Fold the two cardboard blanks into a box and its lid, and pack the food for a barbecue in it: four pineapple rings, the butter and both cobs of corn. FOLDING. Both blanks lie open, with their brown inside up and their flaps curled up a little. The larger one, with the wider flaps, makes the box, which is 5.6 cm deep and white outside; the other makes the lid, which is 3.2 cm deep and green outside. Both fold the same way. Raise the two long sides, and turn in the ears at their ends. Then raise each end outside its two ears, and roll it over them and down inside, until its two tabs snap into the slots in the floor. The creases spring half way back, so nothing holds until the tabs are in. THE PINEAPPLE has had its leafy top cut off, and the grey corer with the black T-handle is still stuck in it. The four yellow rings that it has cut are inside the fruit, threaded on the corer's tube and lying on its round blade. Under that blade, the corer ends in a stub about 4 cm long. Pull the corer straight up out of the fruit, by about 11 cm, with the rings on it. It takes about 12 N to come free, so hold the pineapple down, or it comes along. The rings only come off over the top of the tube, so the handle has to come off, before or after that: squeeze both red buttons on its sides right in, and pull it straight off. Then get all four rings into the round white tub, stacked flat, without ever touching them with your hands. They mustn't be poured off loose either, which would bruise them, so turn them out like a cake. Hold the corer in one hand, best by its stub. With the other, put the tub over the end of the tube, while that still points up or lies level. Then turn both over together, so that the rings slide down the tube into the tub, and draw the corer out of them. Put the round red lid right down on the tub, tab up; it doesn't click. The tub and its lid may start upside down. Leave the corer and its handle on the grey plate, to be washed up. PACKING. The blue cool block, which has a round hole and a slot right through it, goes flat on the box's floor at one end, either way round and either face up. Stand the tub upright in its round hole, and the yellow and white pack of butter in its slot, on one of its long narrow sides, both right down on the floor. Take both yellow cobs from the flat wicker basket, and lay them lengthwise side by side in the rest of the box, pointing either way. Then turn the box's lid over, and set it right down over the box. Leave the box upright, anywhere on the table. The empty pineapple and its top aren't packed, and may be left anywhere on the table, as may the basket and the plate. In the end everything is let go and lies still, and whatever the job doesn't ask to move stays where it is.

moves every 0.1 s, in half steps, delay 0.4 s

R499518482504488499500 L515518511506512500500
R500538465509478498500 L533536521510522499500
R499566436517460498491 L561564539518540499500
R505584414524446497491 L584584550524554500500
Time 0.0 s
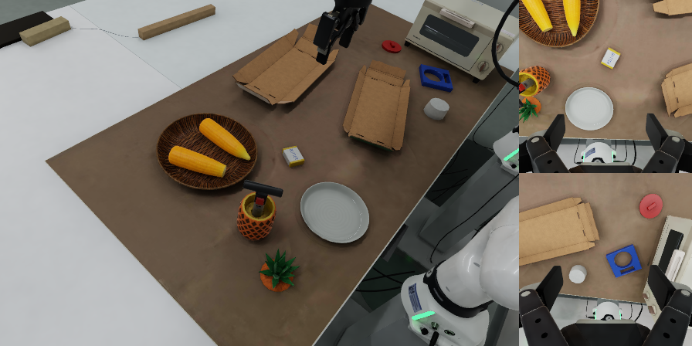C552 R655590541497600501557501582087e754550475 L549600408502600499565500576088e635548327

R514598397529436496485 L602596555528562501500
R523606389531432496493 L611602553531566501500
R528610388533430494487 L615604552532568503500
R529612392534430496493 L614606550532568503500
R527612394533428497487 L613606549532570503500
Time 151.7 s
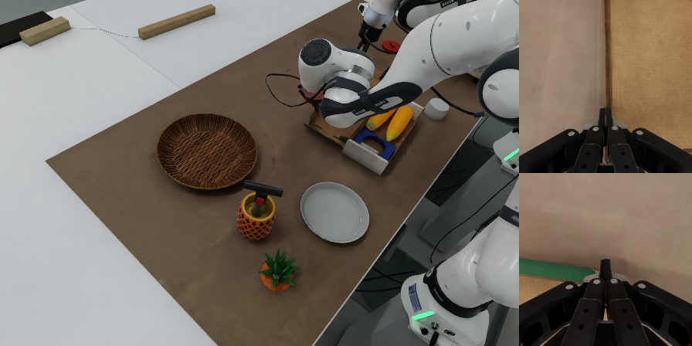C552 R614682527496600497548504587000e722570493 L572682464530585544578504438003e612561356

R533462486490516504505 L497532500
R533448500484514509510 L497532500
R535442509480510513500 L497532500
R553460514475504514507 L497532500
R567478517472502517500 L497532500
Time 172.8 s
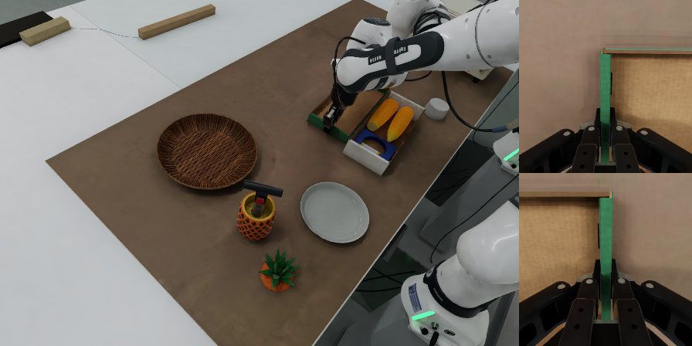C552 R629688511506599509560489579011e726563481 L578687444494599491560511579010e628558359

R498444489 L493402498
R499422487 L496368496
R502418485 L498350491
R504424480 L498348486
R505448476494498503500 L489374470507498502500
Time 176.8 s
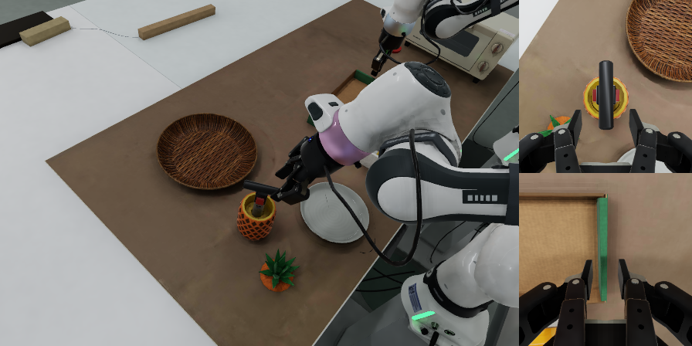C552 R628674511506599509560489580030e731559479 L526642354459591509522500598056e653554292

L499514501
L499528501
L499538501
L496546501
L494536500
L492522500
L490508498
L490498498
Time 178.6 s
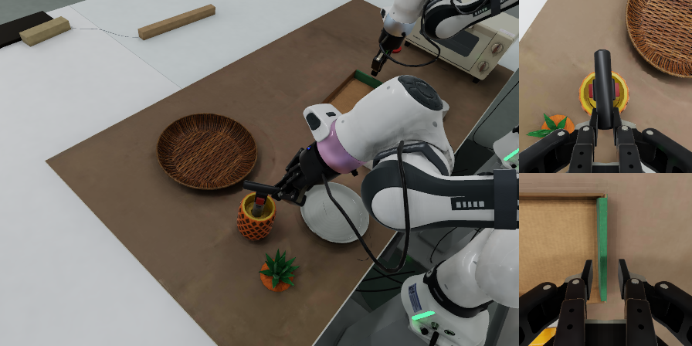C552 R629674511506599509560489579030e731559479 L527648354460591510522499597019e652553294

hold
hold
hold
hold
L499474499
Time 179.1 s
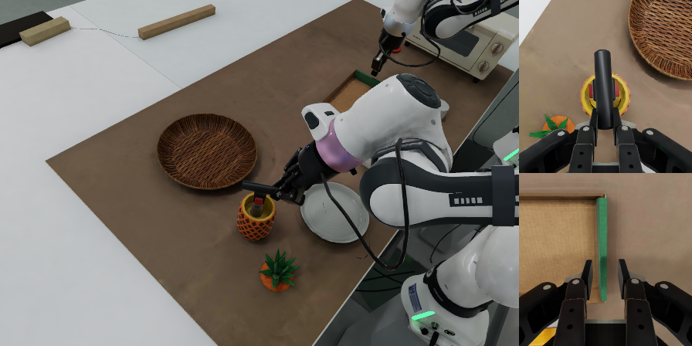C552 R629674511506599509560489579030e731559479 L526648354459591509521500598019e651553295

L499448499
L500416503
L502390509501504499490
L510392529504512499490
L515406546504520499490
L521438579506532497490
L522462601504540496490
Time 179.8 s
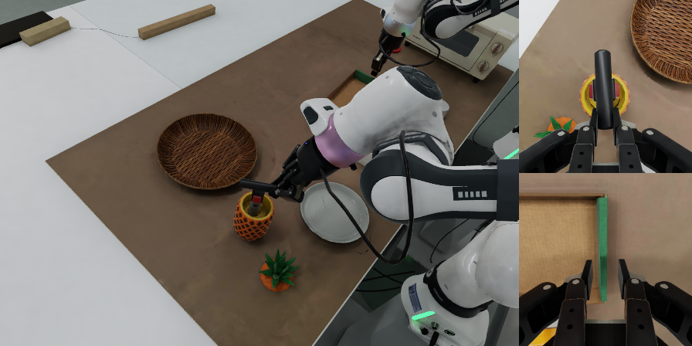C552 R628675511506599509560489579030e731559479 L524643353458591507520502598019e652553295

L524478638503552494490
L520484661503562494490
L513488680503570494490
L506488690503574497490
L500488695503576497490
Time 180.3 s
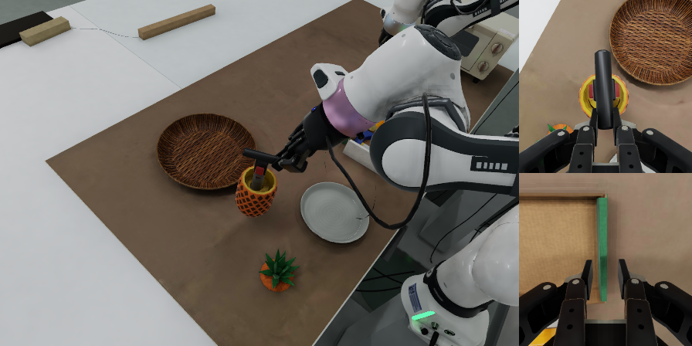C552 R628675511506599509560489579030e731559479 L525632363458590512533502595019e651554293

L499488697501576499490
L496486697501576499490
L494484698503576500490
L494482698503576500490
L496482697501576501490
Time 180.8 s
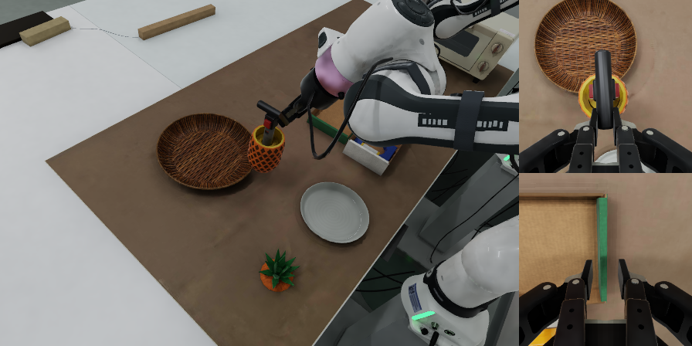C552 R628675511506599509560489579030e731559479 L530632396470591528569501572019e637551300

L504482691500576503490
L512482690500574503490
L527482687500572503490
L540482683501570501490
L559482677503568500490
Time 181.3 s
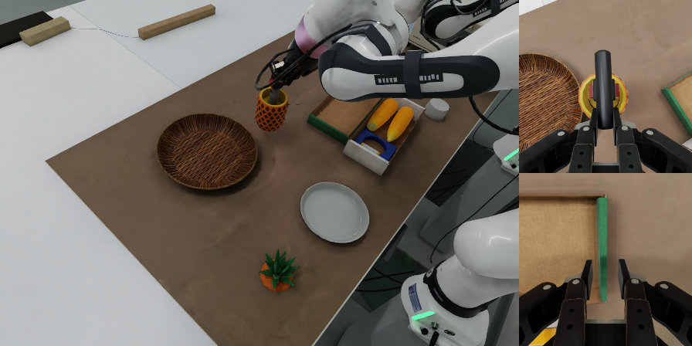C552 R628675511506599509560489579030e731559479 L532633431487591539594499534019e627549325

L571484669504566499490
L585482658506564497490
L597480650506562497490
L608478645507560496490
L617476642507558496490
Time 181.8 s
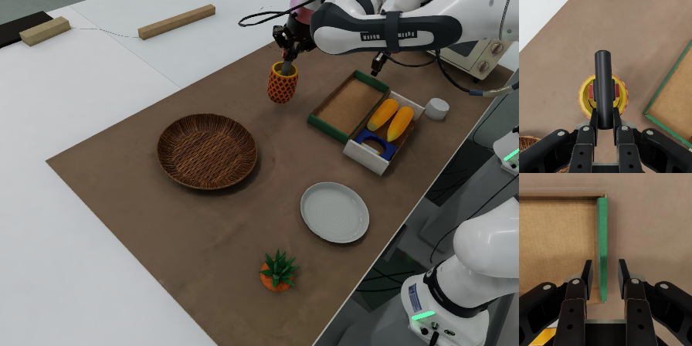C552 R628675511506599509560489579030e731559479 L541634463503592539600500492019e626557355

L614476634506556495490
L611476627506552495490
L587486604506544495490
L567494585509536495490
R488484514498480507500 L540512558509528495490
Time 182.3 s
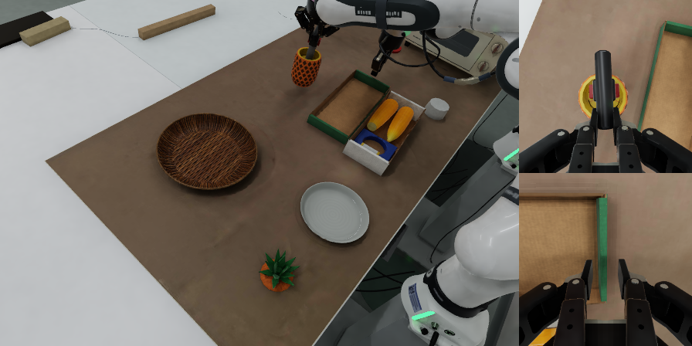C552 R628675511506599509560489579030e731559479 L561636490516592535591500458019e624568371

R478470526497460514500 L524526538507520493490
R470458538495442518505 L512532519507514493490
R471448545492434521505 L508532512507510493490
R471442543489430521507 L507518510510508493490
R471440537489428521500 L510508507510506493490
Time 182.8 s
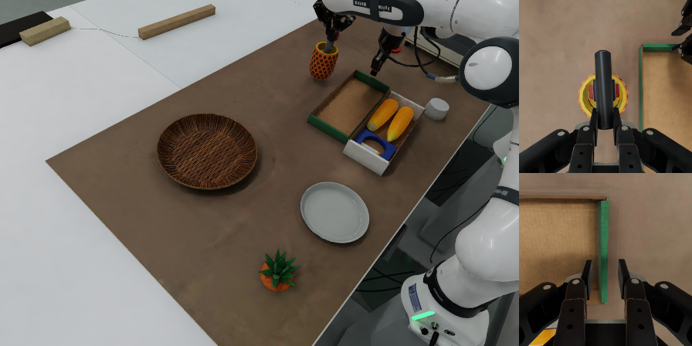C552 R627674512504600509557490582030e731559479 L576641507523593530580500440019e622579382

R469440534488428522505 L511508506507506493490
R467442533488426522500 L513508505507504493490
R465442532489426524506 L513508505507504493540
R462442535489426524500 L513508505507504493540
R459444535489426524505 L513508505507504493540
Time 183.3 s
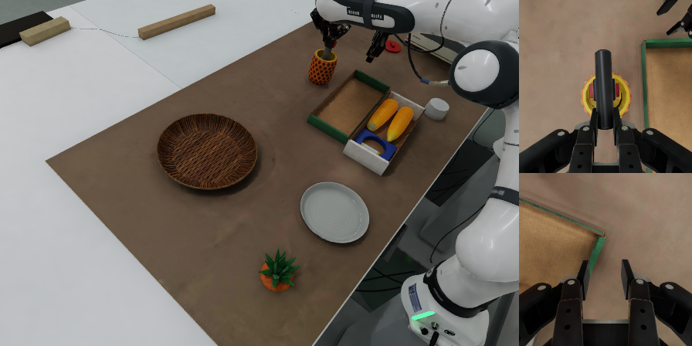C552 R620666521489599505521497598036e734558482 L576648508524593529578500437019e621582384

R456448535489426524500 L513504502507504493531
R453452535486424523500 L507498499506504495519
R453452535486424523500 L504492496503504497507
R450452532486428523505 L492500483
R449452528486430523505 L483512470
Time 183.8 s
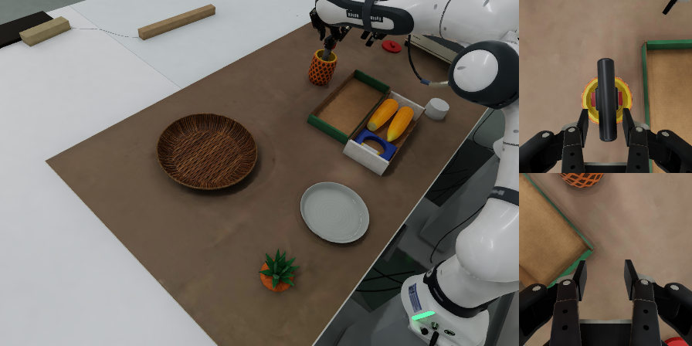C552 R615657528477597494481501598042e736558485 L577649509525592530578500437041e621582384

R447462508486448518505 L476524462
R450472489488466514500 L474528456
R460482483490480509500 L484518468
R472486482493486507500 L497506479
R485488487493490504500 L505496487
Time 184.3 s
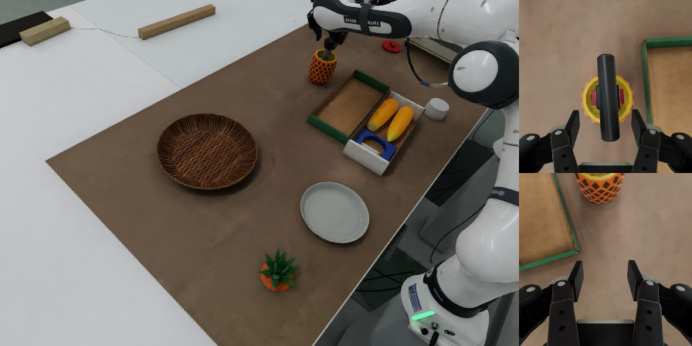C552 R608648536472593478439500579049e732564495 L575652507527591532576500435060e620582384

R493488490493492504500 L507492493
R495488491494492503500 L506492495
R496488490494492503500 L504492496
R496490493496494504500 L503494497
R497492494496496504500 L502496496
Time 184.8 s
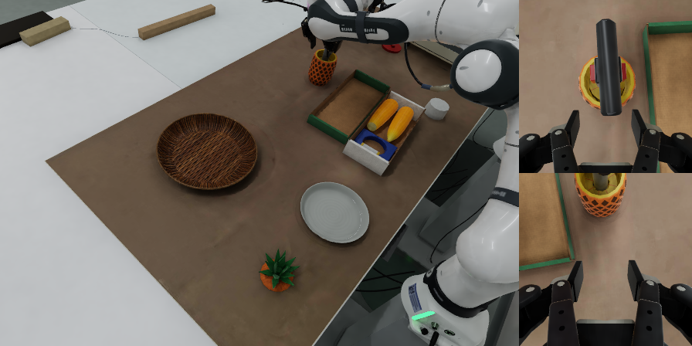C552 R603647536471592474432500574050e729568498 L572656503527591531576500435060e620580382

hold
hold
hold
hold
hold
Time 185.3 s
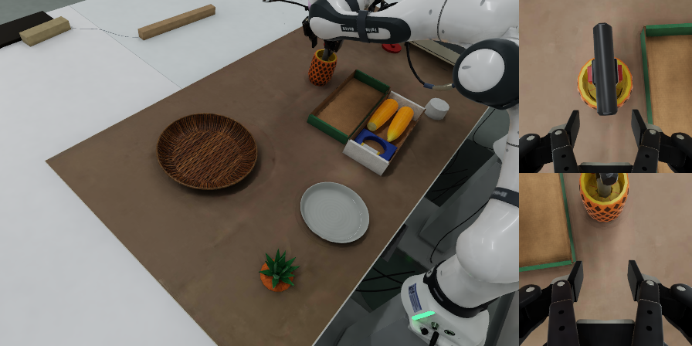C552 R602645535470591471430500571050e729568499 L573654503528591532576500435060e620579382

hold
hold
hold
L505504509500492500500
L513508518500486500500
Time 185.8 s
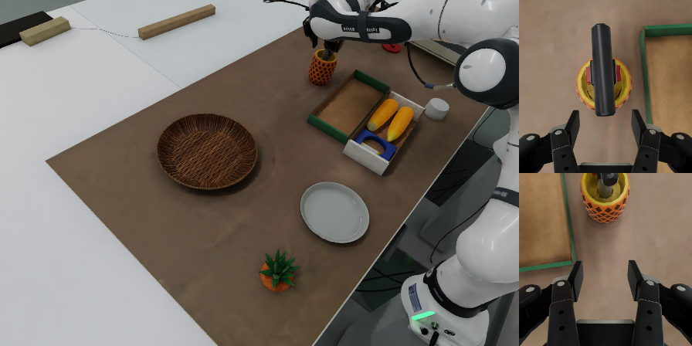C552 R602645535470591470429500571050e729568499 L573654503528591532576500435060e620579382

L528512534500486500500
L539512546499490499500
L540512550499492499500
L533514554499494499500
L515514543
L501512534
L493508525
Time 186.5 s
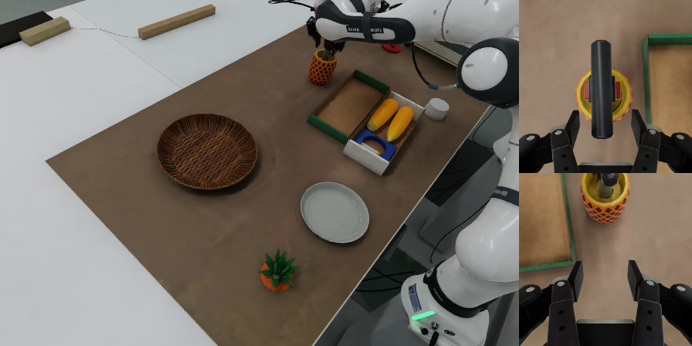C552 R602645535470591470429500571050e729568499 L577655506526591533579500439060e622579382

L491504519
L491504519500496500460
L491504517500496500460
L491504517500498500460
L492500512500498500460
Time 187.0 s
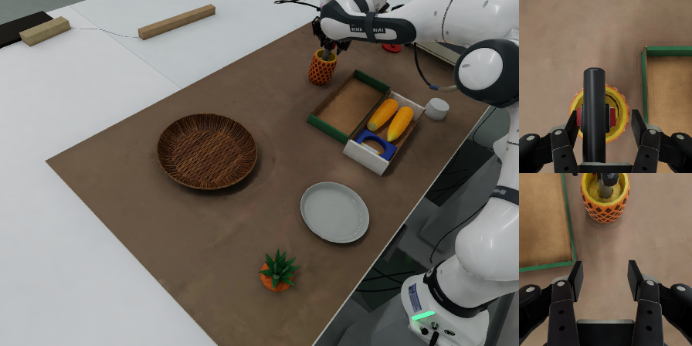C552 R602645535470591470429500571050e729568499 L581657510526591533579500439060e623581384

L497500508499500499471
L503500503499500499471
L504484499499502499471
L504468499
L503454497
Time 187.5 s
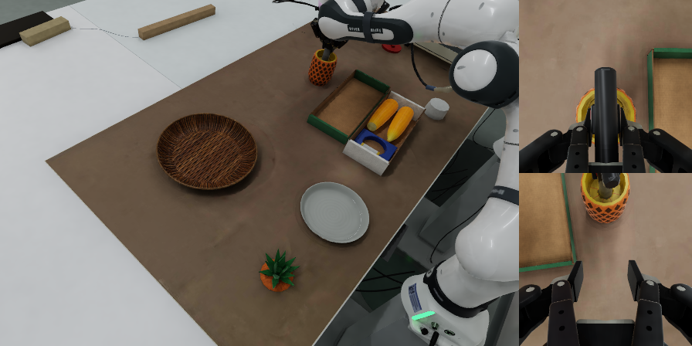C552 R602645535470591470429500571050e729568499 L580657512525591534581500441029e623583385

L503440497
L502438496
L503438494
L505454493
L506470489
